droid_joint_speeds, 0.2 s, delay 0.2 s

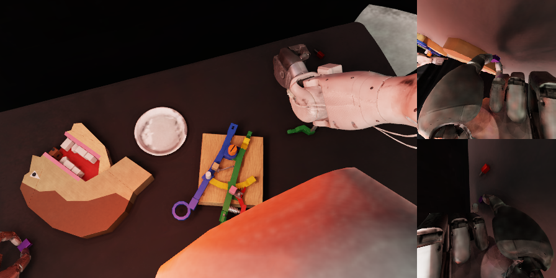R joints 84 -27 -49 57 -135 4 -39, 601 -365 33, 55 -72 -43, -83 -51 -22, 21, tips -51 -78 196, -47 -106 196, -28 -77 96, -8 -81 89, 9 -88 81. L joints 108 -82 -65 89 -66 -36 11, 380 426 40, 30 -40 -87, 87 49 8, 12, tips -49 82 191, -48 104 192, -29 79 95, -10 81 92, 9 87 82. Camera 186 62 801, 34 -14 -93, -37 -93 0

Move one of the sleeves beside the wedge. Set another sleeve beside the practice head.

[-0.13, -0.35, 0.72, 0.22, 0.20, -0.10, 0.00, 0.70, 0.000, 0.000, 0.000, 0.000, 0.000, 0.000, 0.000, 0.000, 0.000, 0.000, 0.000, 0.000, 0.000, 0.000, 0.000, 0.00, 0.00, 0.00, 0.00, 0.00, 0.00, 0.00, 1.00, 0.000, 0.000, 0.000, 0.000, 0.000, 0.000, 0.000, 0.000, 0.000, 0.000, 0.000, 0.000, 0.000, 0.000, 0.000]
